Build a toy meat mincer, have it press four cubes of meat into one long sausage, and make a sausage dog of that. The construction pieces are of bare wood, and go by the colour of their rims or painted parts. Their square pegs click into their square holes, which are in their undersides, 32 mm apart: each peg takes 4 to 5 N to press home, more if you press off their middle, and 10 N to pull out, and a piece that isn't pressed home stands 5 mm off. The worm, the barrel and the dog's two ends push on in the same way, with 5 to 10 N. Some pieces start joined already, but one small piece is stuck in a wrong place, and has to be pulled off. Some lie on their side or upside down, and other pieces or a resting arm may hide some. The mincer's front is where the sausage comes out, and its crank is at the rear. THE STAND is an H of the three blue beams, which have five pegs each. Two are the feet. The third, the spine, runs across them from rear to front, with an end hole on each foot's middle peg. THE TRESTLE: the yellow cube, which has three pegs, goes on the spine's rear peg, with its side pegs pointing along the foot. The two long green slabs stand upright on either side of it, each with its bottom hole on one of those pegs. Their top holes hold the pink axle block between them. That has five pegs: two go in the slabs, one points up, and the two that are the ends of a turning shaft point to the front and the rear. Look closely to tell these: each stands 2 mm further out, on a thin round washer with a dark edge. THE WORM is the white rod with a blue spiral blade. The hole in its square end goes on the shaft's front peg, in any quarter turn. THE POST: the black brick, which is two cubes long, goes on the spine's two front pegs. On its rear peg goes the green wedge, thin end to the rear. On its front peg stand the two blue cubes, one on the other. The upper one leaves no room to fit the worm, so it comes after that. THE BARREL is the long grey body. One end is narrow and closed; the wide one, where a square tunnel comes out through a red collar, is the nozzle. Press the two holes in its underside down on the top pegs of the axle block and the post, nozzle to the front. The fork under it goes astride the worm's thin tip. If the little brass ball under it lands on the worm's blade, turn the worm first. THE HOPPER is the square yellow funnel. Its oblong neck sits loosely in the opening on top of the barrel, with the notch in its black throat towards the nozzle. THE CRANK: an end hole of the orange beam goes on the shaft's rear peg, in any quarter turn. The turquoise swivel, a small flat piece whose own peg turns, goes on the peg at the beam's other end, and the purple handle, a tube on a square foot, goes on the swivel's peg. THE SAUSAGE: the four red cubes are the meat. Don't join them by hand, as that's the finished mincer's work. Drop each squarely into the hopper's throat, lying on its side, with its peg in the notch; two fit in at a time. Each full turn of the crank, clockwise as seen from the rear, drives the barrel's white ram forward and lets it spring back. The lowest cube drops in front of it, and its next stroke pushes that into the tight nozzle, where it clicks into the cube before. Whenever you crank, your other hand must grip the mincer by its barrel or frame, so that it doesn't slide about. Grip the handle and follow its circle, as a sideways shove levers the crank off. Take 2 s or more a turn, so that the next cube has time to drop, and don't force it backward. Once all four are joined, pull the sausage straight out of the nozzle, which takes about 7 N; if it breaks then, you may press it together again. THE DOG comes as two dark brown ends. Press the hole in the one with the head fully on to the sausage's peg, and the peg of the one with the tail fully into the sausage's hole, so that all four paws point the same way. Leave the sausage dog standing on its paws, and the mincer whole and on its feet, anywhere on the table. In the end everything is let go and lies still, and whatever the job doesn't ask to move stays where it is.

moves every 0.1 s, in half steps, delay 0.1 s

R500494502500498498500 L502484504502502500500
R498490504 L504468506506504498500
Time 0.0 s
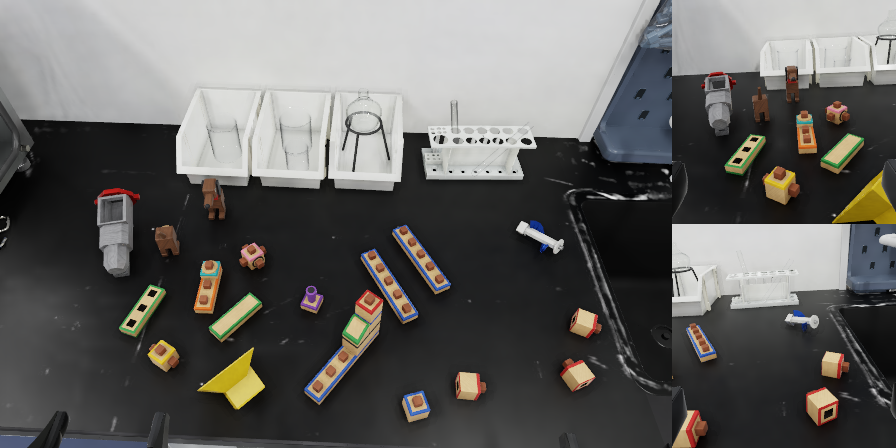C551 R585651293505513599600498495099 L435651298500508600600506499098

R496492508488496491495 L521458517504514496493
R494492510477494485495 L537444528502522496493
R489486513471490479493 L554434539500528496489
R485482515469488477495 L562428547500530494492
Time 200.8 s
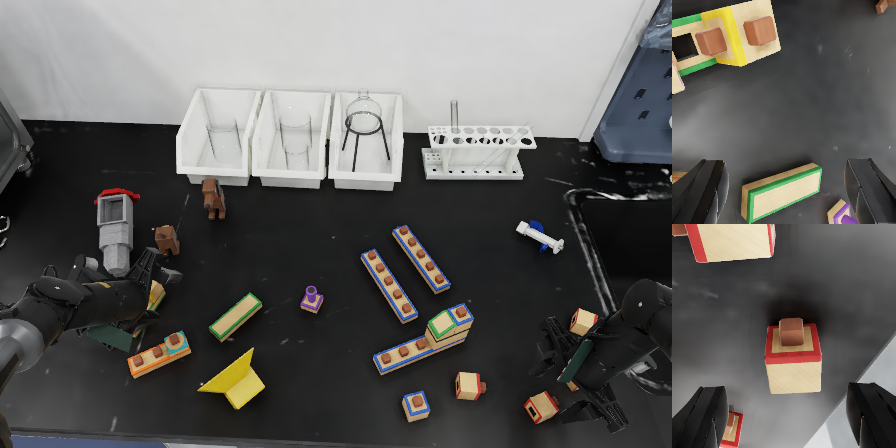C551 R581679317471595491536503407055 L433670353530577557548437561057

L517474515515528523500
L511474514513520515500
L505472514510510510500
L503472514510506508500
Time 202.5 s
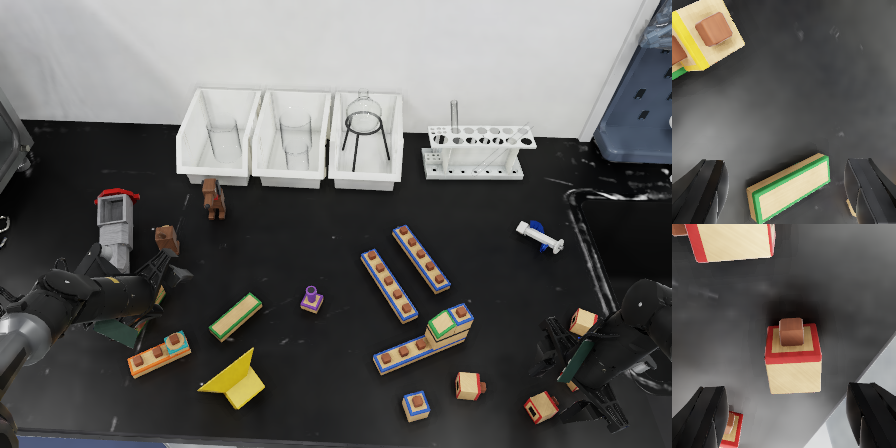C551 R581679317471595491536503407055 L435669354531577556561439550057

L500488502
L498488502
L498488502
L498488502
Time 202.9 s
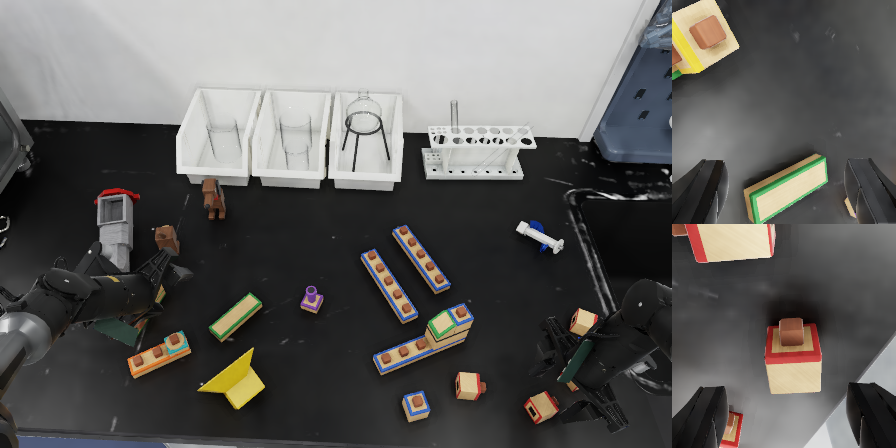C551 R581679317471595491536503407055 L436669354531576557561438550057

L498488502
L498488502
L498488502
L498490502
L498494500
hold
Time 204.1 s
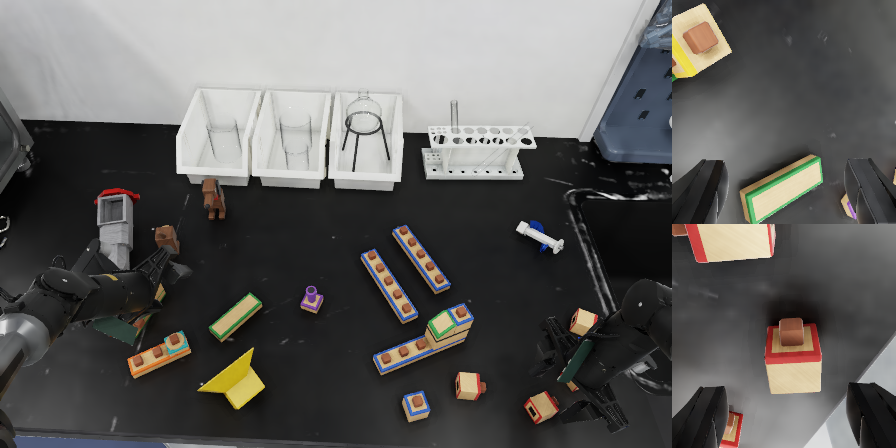C551 R581679317471595491536503407055 L437667355531576558565439546057

L522508503509540530500
L520508505512542531500
L520512505510542532500
L520516503510542532500
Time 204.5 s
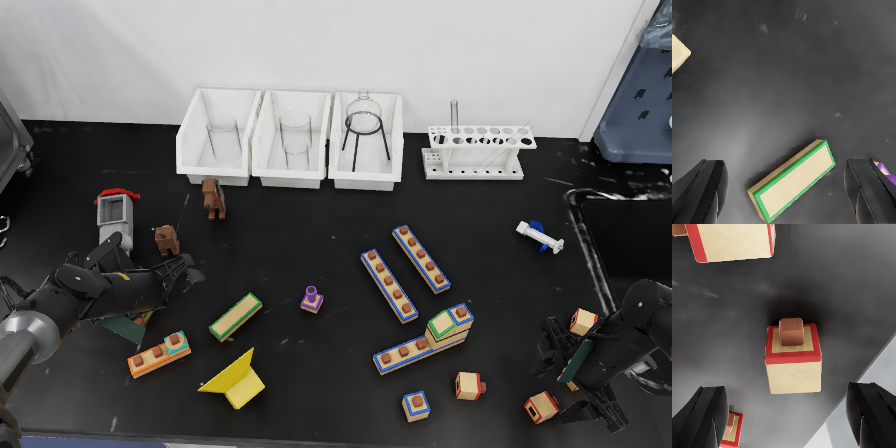C551 R581679317471595491536503407055 L440668354532577556582448525057

L520518503507542530500
L520520503507542530500
L520520503509542530500
L520522501507542530500
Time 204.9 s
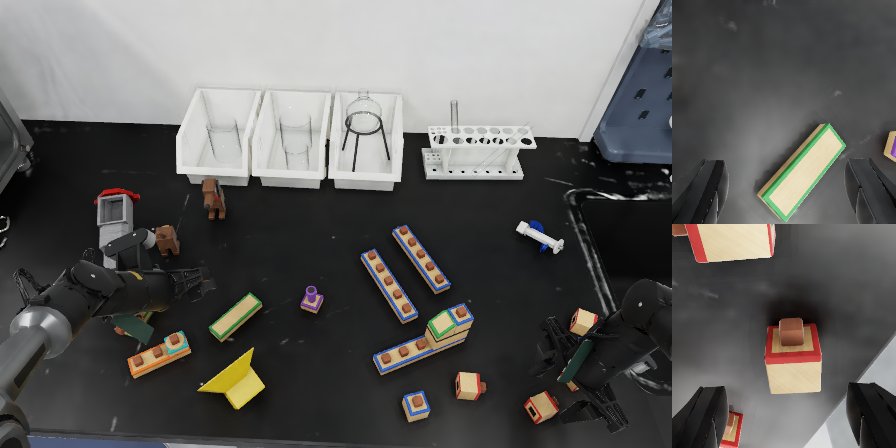C551 R581679317471595491536503407055 L444669354533578553592460503057

L520522501507542530500
L518524501507542530500
L518524501509544530500
L520524499509544530500
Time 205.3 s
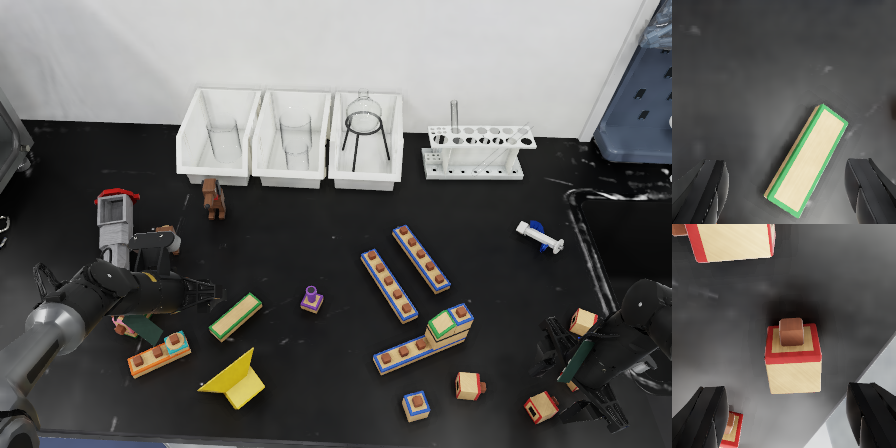C551 R581679317471595491536503407055 L448672353533581549594474479057

L520526499507544530500
L518528499507544530500
L518530497507544528500
L518532497507542526500
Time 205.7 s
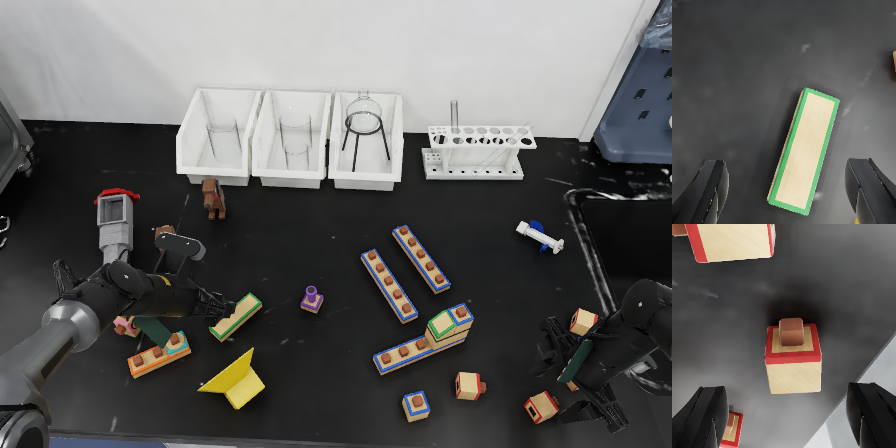C551 R581679317471595491536503407055 L451675352533583545589488455057

L516532497505538524500
L510526500503528520500
L506524502501520514500
L504524504500514510500
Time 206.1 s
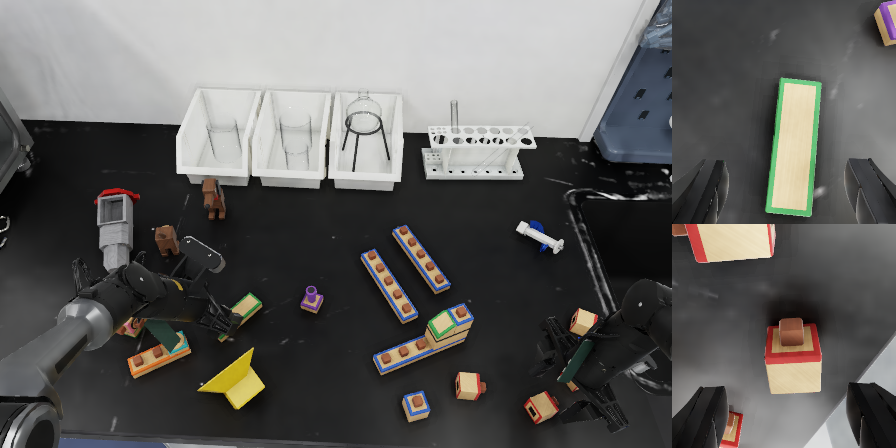C551 R581679317471595491536503407055 L454679351533585541580498440057

L504524506502514510500
L504524506502512508500
L504522508500508506500
L504522506500506504500
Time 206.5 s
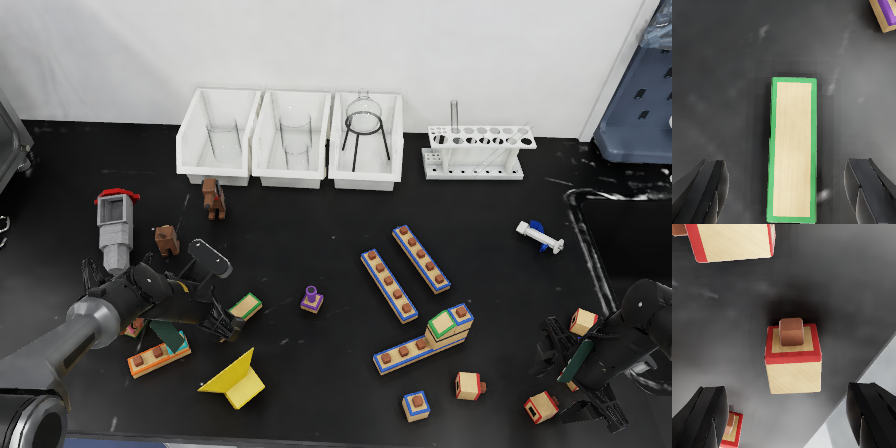C551 R581679317471595491536503407055 L455681351533586540576501435057

L504516506
L500510506
L500508504
L500508502
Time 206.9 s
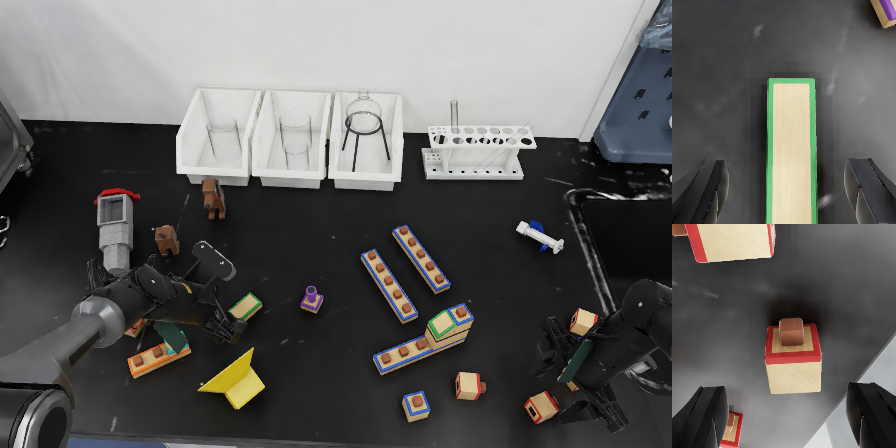C551 R581679317471595491536503407055 L455682352533586540575502434057

L500508502
L500508504
L498508502
L498508502
L498508502
L498508502
L498508502
L498506502
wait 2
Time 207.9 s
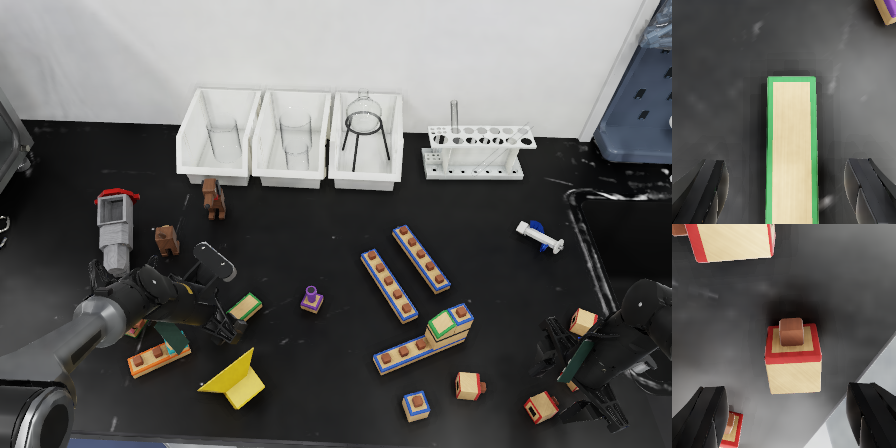C551 R581679317471595491536503407055 L455683352533586539575502434057

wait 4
L502504500
L504508502
L508516504498500500500
L510520506
L510518504
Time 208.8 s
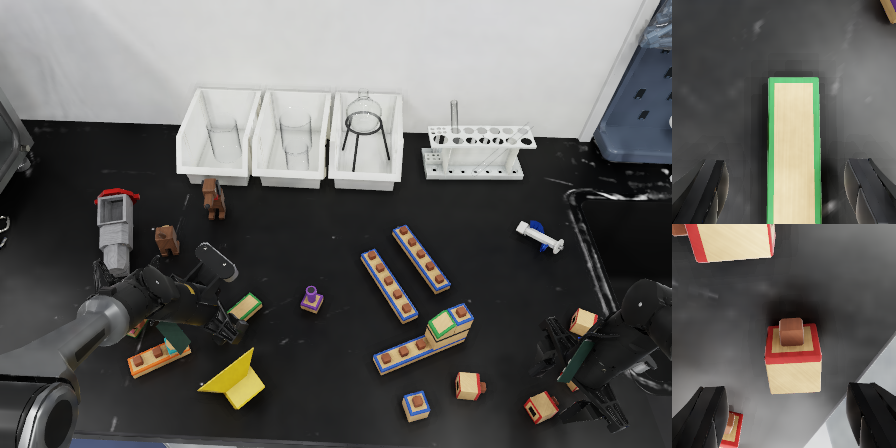C551 R581679317471595491536503407055 L456686353532586539575502434057

L508514506
L508512506
L510514504
L510512504
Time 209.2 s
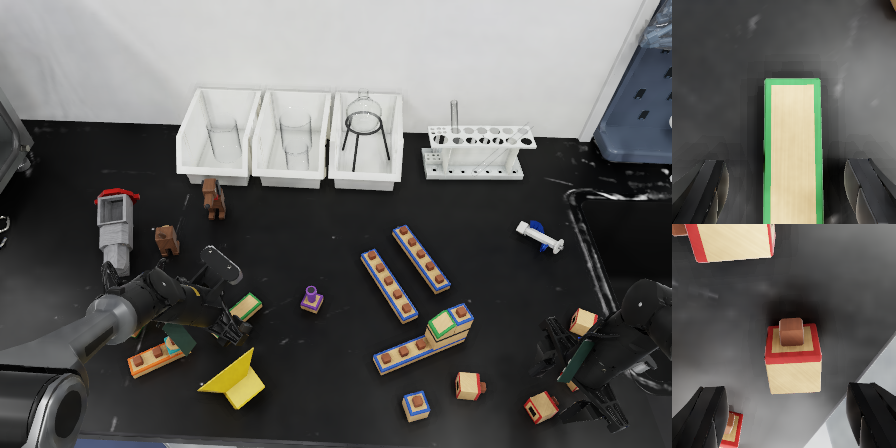C551 R581679317471595491536503407055 L457688353532587539575502434057

L510510504498500498500
L508508502
L506504500498500498460
L506500498498500498460
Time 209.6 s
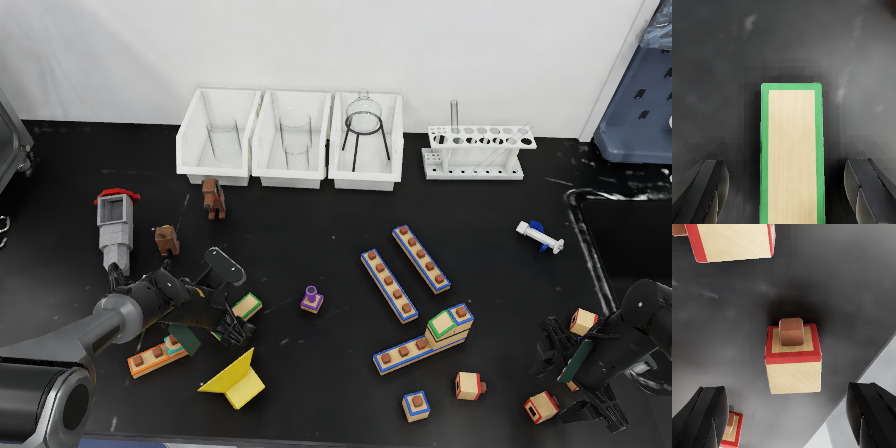C551 R581679317471595491536503407055 L458690354532587538575501434043

L504500498500500498460
L504500498500500498470
L504500498500500498470
L504500496498500498470
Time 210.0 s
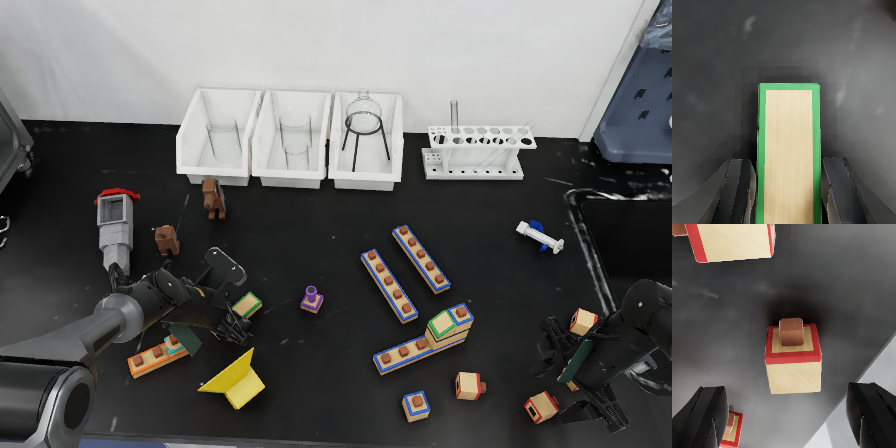C551 R581679317471595491536503407055 L458690354532587538575501434031

L504500496
L502498496
L504498496
L504500496
L504500496
L502500496
L502500496
L502498496
L504498496
L504500496
L502500496
L504498496
L504498496
L504500496
L504500496
L502492496
L502486498
L496464502502498498490
L490444506504496498490
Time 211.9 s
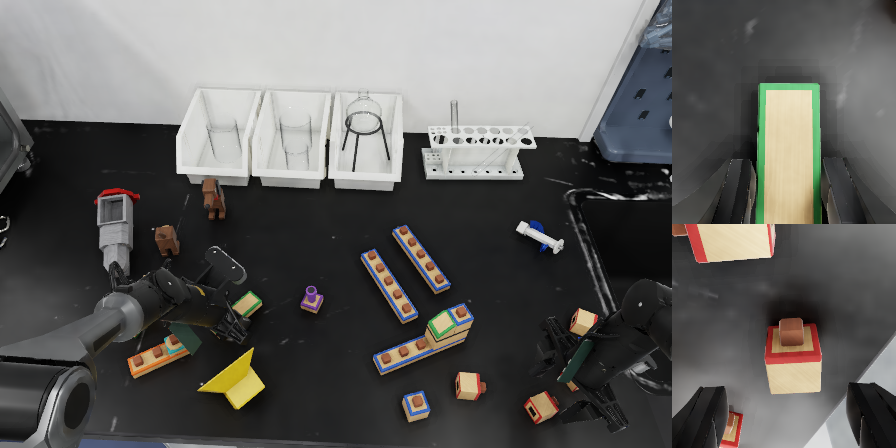C551 R581679317471595491536503407055 L458690355532587538575501434031

L465418518508490496490
L441400529514484495490
L409398532514476497490
L389404529512472499490
